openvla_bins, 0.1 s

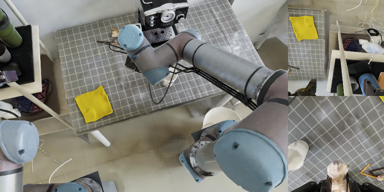R -6 -176 957, 12 -1 99, -92 -38 10, 25. L -431 -39 641, -17 -10 98, -94 30 -13, 88. Camera 1743, 0 -36 -93

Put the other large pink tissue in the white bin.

151 131 128 124 128 135 0 128 128 128 128 128 128 255
